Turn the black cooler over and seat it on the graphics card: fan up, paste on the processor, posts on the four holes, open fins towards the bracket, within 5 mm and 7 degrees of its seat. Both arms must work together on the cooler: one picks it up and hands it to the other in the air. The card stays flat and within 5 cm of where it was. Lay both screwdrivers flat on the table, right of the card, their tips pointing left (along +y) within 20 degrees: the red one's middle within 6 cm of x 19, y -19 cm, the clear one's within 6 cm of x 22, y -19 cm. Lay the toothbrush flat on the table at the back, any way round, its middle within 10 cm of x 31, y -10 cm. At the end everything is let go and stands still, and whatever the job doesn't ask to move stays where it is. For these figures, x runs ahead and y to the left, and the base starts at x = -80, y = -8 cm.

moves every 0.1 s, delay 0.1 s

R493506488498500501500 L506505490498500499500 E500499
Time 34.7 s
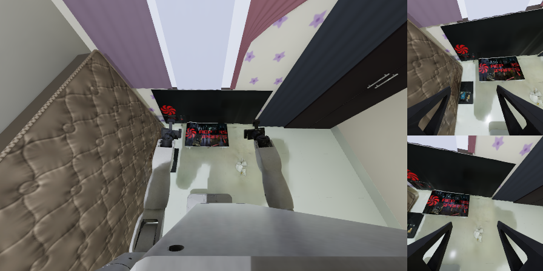C562 R587683361507564577599486503089e579649209 L442682362493562578599515497089e450649210 E500562

R485515475495501501500 L514512479496500499500
R485516474495501501500 L514512479496500499500
R482521471494500502500 L516517475495500498500
R482520469493500502500 L518517474494500498500
R481520466493500502500 L519517471494499498500
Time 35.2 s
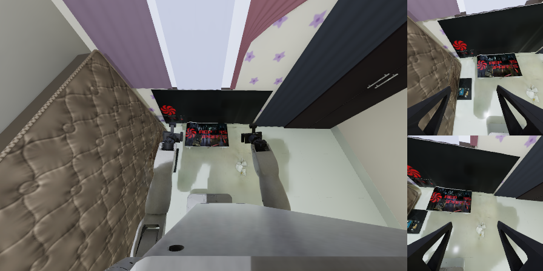C562 R581687351507568573599488502089e575649203 L446685354493567574599513498089e452649205 E500562

R485516474495500501500 L517513478496500498500
R484517474495500501500 L517514477496500498500
R484518470494501501500 L516515475495500499500
R481518466493501502500 L519516471494499498500
R483517473494500502500 L517514477495500498500
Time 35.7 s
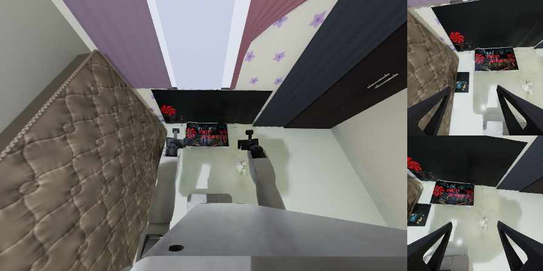C562 R573694339505574567600492501089e570649195 L453691343494572569599510498089e457649197 E500562

R484517474495500502500 L516513477496500498500
R484516471494500501500 L516514475496500499500
R482519466493501501500 L518515471495500499500
R484517472494500501500 L517514476495500498500
R483517473495500502500e499496483 L516514477495500498500
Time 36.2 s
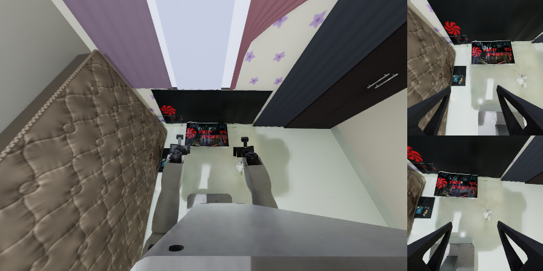C562 R566699328504579561600494501089e565647187 L459696333496576564600507498089e461648190 E500562

R483516471495500502500e501495481 L516514475495499498500e503496484
R483518466493500501500 L518515471495499498500e503495481
R489516472494500500500 L516513477495501499500
R484516473495500501500 L513514476495500499500
R482515471495500502500 L515513474495500499500
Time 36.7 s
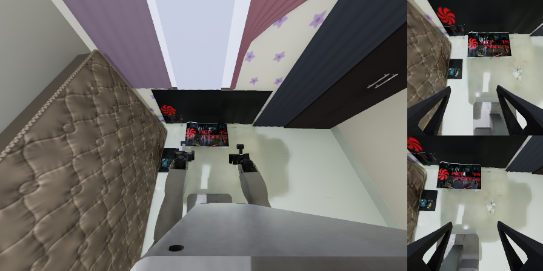C562 R559706316502584555600497501089e562645179 L465703322497582558600505499089e464646182 E500562

R480518465493501502500e498493481 L519516470494500498500
R485515473494500501500e505495486 L514513476495500498500
R489513478495499501500 L514512477496500498500e498496487
R496511482497500500500 L514512478496499499500e496496487
R493512481496500500500 L516513477496500499500
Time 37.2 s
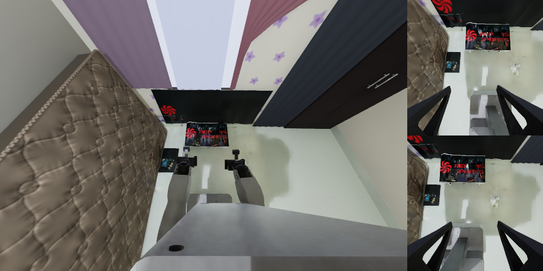C562 R552710307500587549600500500089e561643174 L472708312499585552600501500089e466644177 E500562

R492512480496500501500e506497491 L510512479496500500500
R494508487e510499495 L507508485497501499500
R498505492 L507506489e494498495
R505504495 L507505490498500499500
R502504495 L507506489
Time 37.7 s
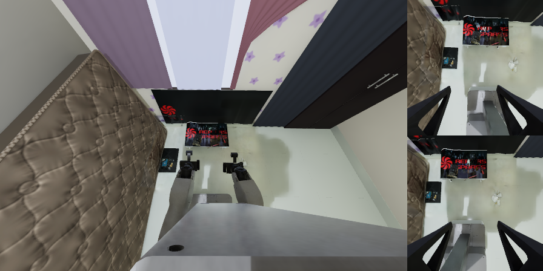C562 R549712302499588547600502500089e563642172 L475711306500587549600500500089e466643174 E500562

R501504495e513500500 L505506489498500500500
R501504495e515501500 L505505490e491499496
R501503497 L506505490498500500500e488499497
L507505491
R497500500 L501504493
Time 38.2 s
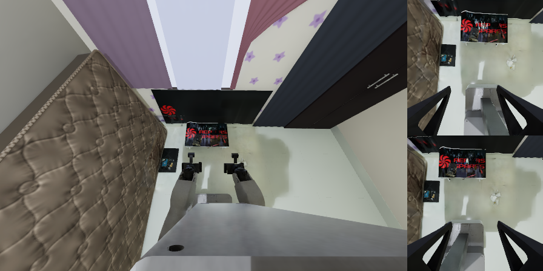C562 R550713302500589546600500500089e566642171 L479712303501588547600499501089e464642172 E500562

R498500500e510501502 L500503495
Re510501502 L501502496
L500501497
R504500501 L500501498
L500501498
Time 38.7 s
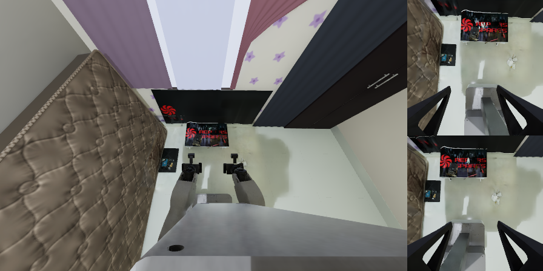C562 R549713301499589546600501500089e568642171 L478713302500589546600499501089e463642171 E500562

hold
hold
hold
B505500499
B510501499
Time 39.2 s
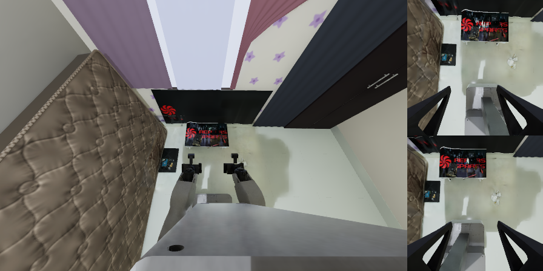C562 R549713301500589546600501500089e568642172 L478713301500589546600500501089e463642171 E500562

B515501499
B518501499
B519501499
B519502500
B519502500
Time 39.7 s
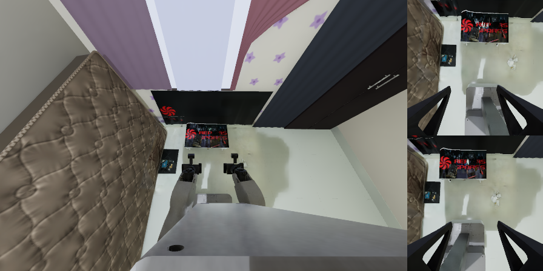C562 R552714301500589546600501499089e570643172 L480714302500589546600500500089e464643172 E500562

B520502499
B520502499
B520502499
B520502499
B520502499
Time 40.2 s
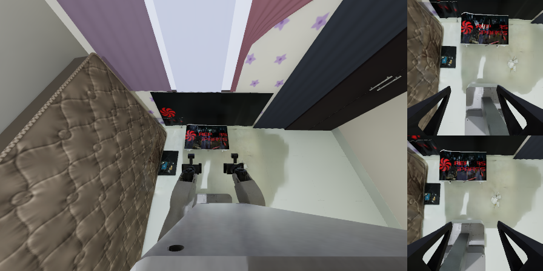C562 R551714301500589546600501499089e569643171 L480714302500589546600500500089e464643172 E500562

B520502499
B520502500
B520502500
B520502499
B520502499
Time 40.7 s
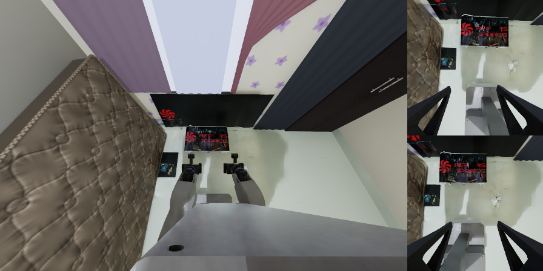C561 R552712303500589546600501499089e570641173 L481712303500589546600500500089e465641173 E500562

B519502499
B519502499
B519502499
B520502499
B520502500
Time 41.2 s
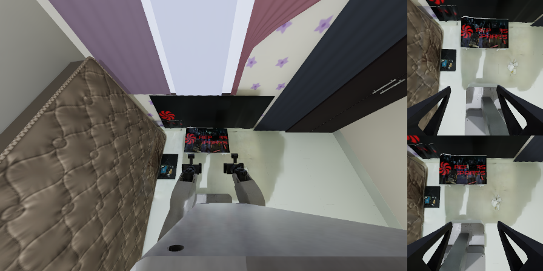C562 R554714303500589546600501499089e572644174 L482715304500589546600500500089e467643173 E500562

B520502500
B520501499
B520501499
B520502499
B520502499
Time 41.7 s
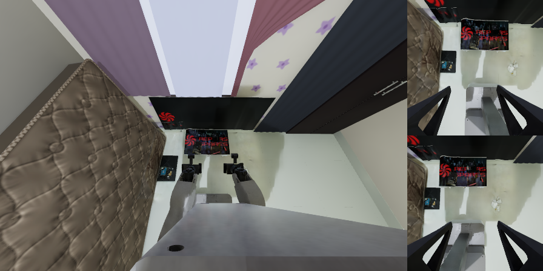C561 R550710301500589546600501499089e568640171 L479710302501589546600500500089e462639172 E500562

B520502499
B520502500
B519502499
B519502499
B519502500
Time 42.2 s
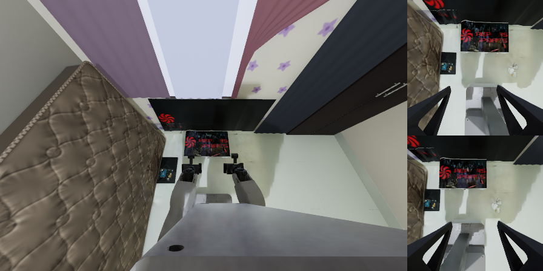C562 R550714303499589546600501500089e570643173 L479714302500589546600500501089e465643172 E500562

B520502499
B520502499
B520502499
B520502499
B520502499
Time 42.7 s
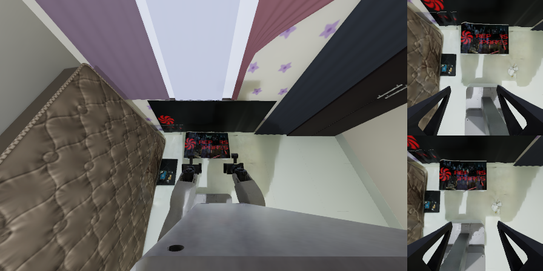C561 R552716308499589546600501500089e571645178 L480716307500589546600500501089e466645177 E500562

B520502499
B520502499
B520502500
B520502500
B519502499
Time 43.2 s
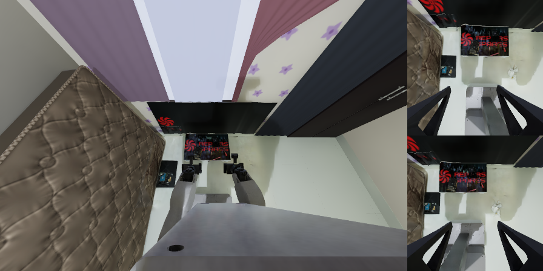C562 R550714302499589546600501500089e570643172 L479714301500589546600500501089e465643171 E500562

B519501499
B519501499
B520502499
B520502499
B520502500
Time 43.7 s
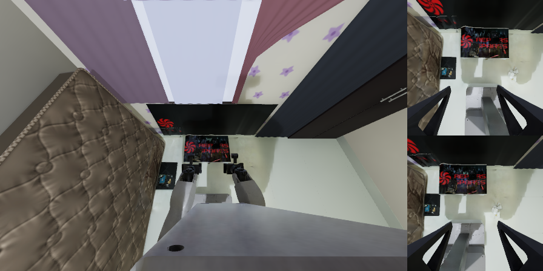C562 R549713305499589546600501501089e570643176 L477714304499589546600500502089e465642173 E500562

B520502500
B520502499
B520502499
B520502499
B520502499
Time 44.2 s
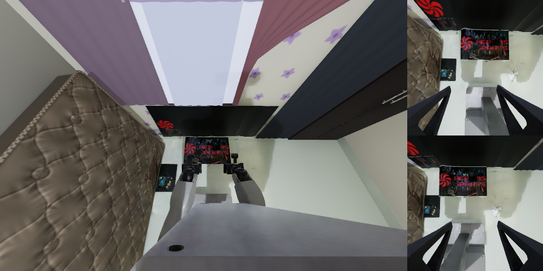C562 R550717304500589546600501499089e569646174 L479717304500589546600500500089e464646174 E500562

B520502499
B520502499
B519502499
B519502500
B519502500
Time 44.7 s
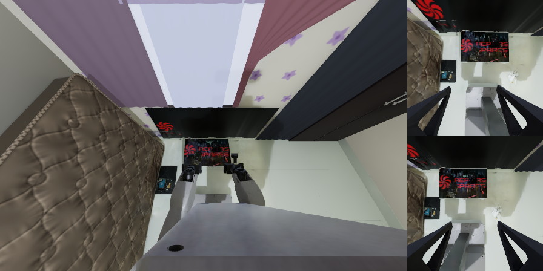C562 R549713300500589546600501499089e567642171 L478713300500589546600500500089e462642170 E500562

B520502499
B520502499
B520502499
B520502499
B520502499
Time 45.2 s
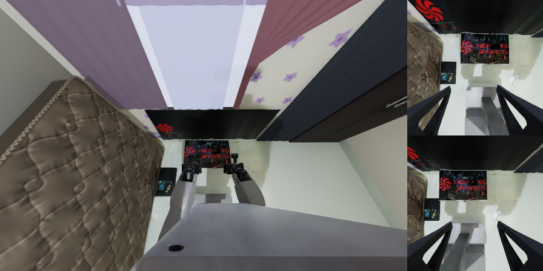C562 R551716299500589546600501499089e569645169 L480716300500589546600500500089e464645170 E500562

B520502500
B520501500
B520501499
B519502499
B519502499
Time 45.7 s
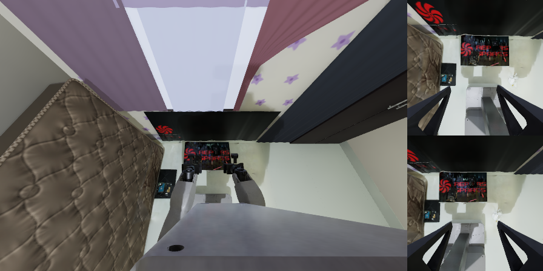C562 R552714301499589546600501500089e571643172 L480714301500589546600500501089e466643170 E500562

B519502499
B520502499
B520502499
B520502500
B520502500
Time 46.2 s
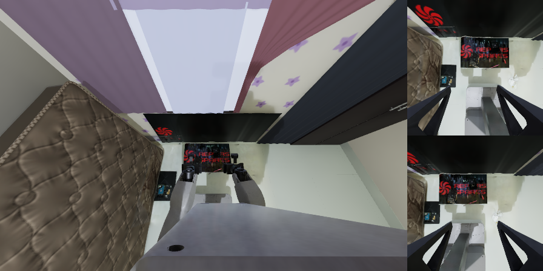C562 R551716298500589546600501498089e568646168 L480716299501589546600500499089e463645169 E500562

B520502499
B520502499
B520502499
B520502499
B520502499
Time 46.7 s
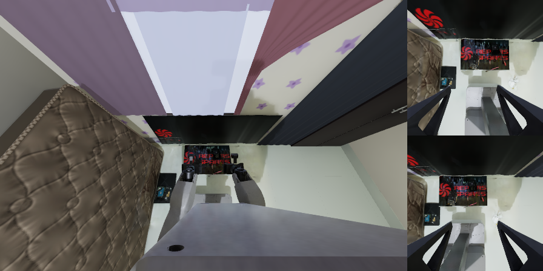C562 R548713304500589546600501499089e567643174 L477713304500589546600500500089e462642174 E500562

B519502499
B519502500
B519502499
B520501499
B520501499
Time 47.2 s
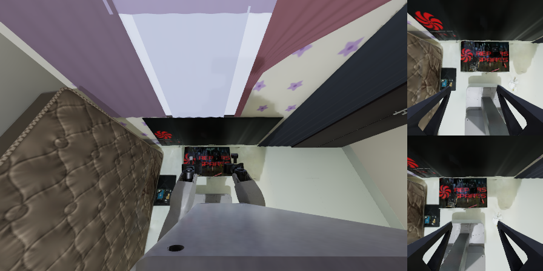C562 R548716304499589546600501500089e568645175 L477716303500589546600500501089e462645173 E500562

B520502499
B520502500
B520502500
B520502499
B520502499
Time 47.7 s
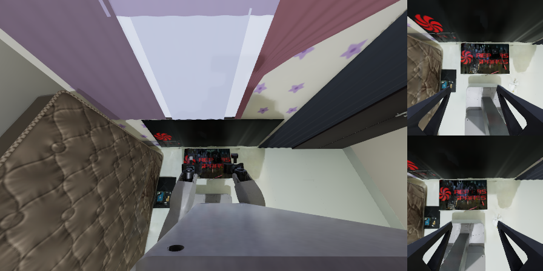C562 R550715302500589546600501499089e568645173 L479715303500589546600500500089e463644172 E500562

B520502499
B520502499
B520502499
B519502500
B519502500
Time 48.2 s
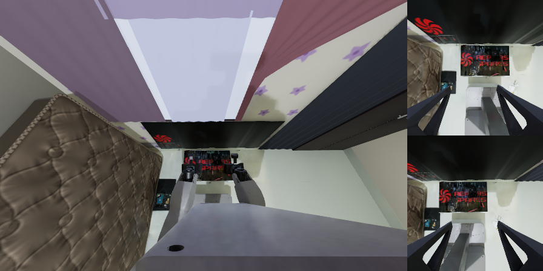C562 R551713301499589546600501501089e571642172 L480713300500589546600500502089e466642170 E500562

B519502499
B520502499
B520502499
B520502499
B520502500
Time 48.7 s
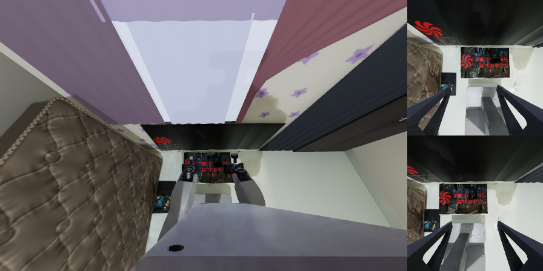C562 R550714303500589546600501500089e568644173 L478714303500589546600500500089e463643172 E500562

B520502500
B520502499
B520502499
B520502499
B519502499
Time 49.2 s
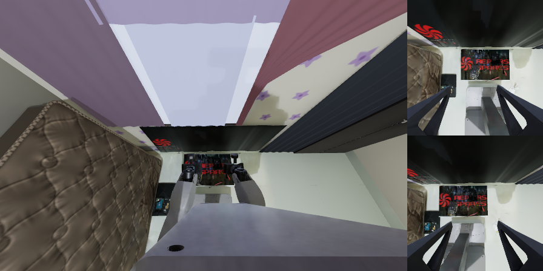C562 R550714303500589546600501500089e568644174 L479714303500589546600500500089e463643173 E500562

B519501499
B519501500
B520502500
B520502499
B520502499
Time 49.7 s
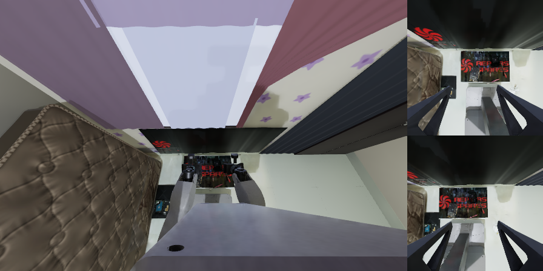C563 R551712297499589546600501500089e570641167 L480712297500589546600500501089e465641166 E500562

B515501499
B510501500
B505501500
hold
hold
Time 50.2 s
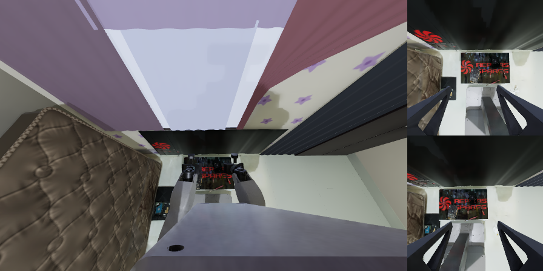C562 R548714300500589546600501499089e566644170 L477714301500589546600500500089e461644171 E500562

R500507500e499507501 L500507500e500507501
R500514500e499514501 L500515500e500514501
R500520501e499520501 L500520500e500521501
R500523500e500523501 L500522501e500523501
R500523500e500523501 L500523500e500524501
R500523500e500523501 L500524500e500523501
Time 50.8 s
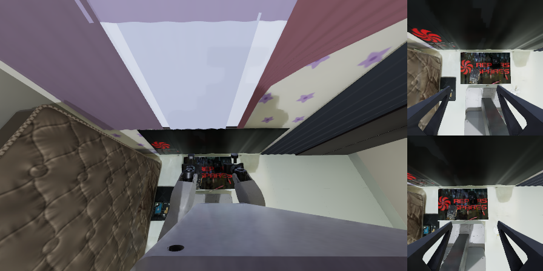C561 R549714301499589546600501500089e568644171 L478714300500589546600500501089e463643170 E500562

R500523500e500523501 L500523500e500523501
R501523501e500523501 L500523500e500524501
R500523500e500524501 L500523500e500524501
R500523500e500524501 L500523500e500524501
R500523500e500523501 L500523500e500523501
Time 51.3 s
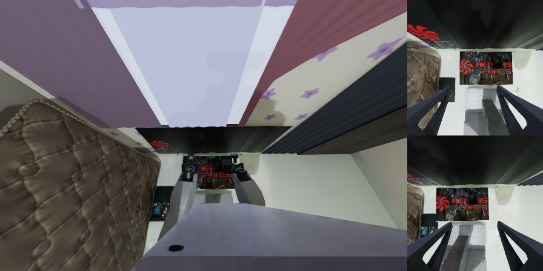C562 R551715295500589546600501500089e569644165 L479715295500589546600500501089e464644164 E500562

R500524500e500523501 L500524500e500523501
R500523500e499523501 L500523500e500523501
R500523501e499524501 L500523500e500524501
R500523500e500524501 L500523499e500524500
R500523500e500523501 L500524500e500523501
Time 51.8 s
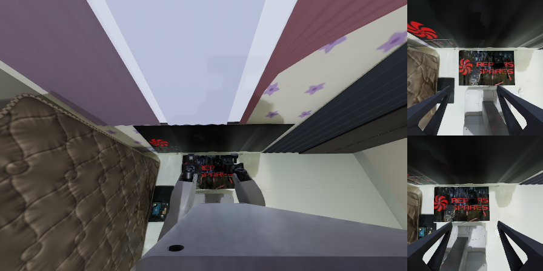C562 R551716300499589546600501500089e570645171 L480716300500589546600500501089e465645170 E500562

R501523500e500523501 L500524500e500523501
R500523500e500523501 L500523500e500523501
R500523500e500524501 L500523500e500523500
R500523500e500523501 L500523500e500524501
R501523500e500523501 L500523500e500523501
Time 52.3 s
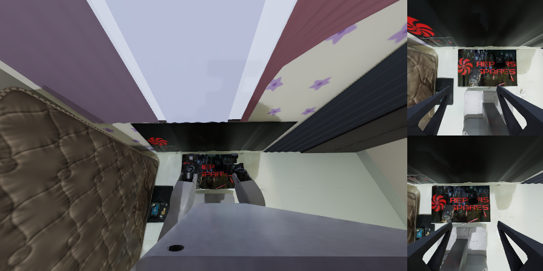C562 R555714299499589546600501500089e574644169 L484714299500589546600500501089e469643168 E500562

R501524500e500523501 L500523500e500523501
R500523500e499523501 L500523500e500523501
R500523500e499524501 L500523500e500524501
R500523500e500524501 L500523500e500524501
R500524500e500524501 L500523500e500524501
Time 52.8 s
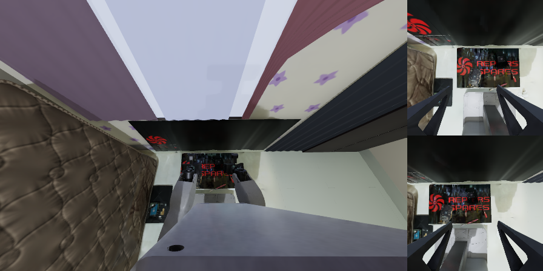C562 R552714297500589546600501499089e570643167 L481714297500589546600500500089e465643167 E500562

R501524500e500523501 L500523500e500523501
R501523500e500523501 L500523500e500523501
R500523500e500523501 L500524499e500523501
R500523500e500523501 L500524500e500523501
R500523501e500524501 L500523500e500524501
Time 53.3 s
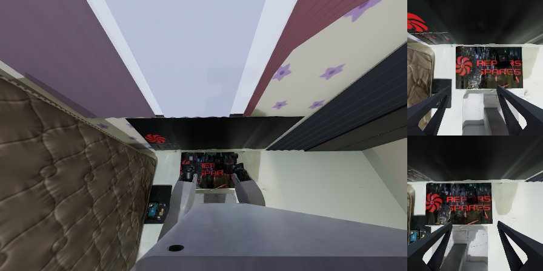C563 R550718297499589546600501500089e569648168 L478718297500589546600500501089e464647167 E500562

R500523500e500524501 L500523500e500524501
R501523500e500524501 L500524500e500524501
R500523500e499523501 L500524500e501523501
R500524500e499523501 L500523500e501523501
R500523500e500523501 L500523500e500523500
